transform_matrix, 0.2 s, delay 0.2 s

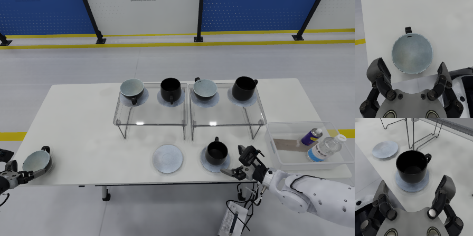R 442 -165 81, 62 71 -35, 75 -66 -2, 119. L 425 633 69, 75 -15 -64, -19 -98 0, 119. Camera 157 31 780, 57 1 -82, -1 -100 -2
right matrix: 0.242 0.750 0.615 0.442 0.247 -0.661 0.708 -0.165 0.938 -0.019 -0.346 0.081; gripper: 0.119
left matrix: 0.630 -0.193 0.752 0.425 -0.125 -0.981 -0.147 0.633 0.766 -0.002 -0.643 0.069; gripper: 0.119

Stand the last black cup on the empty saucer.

right matrix: 0.045 0.810 0.584 0.431 0.438 -0.542 0.717 -0.182 0.898 0.223 -0.380 0.082; gripper: 0.102
left matrix: 0.631 -0.190 0.752 0.450 -0.122 -0.982 -0.146 0.629 0.766 0.000 -0.642 0.048; gripper: 0.120
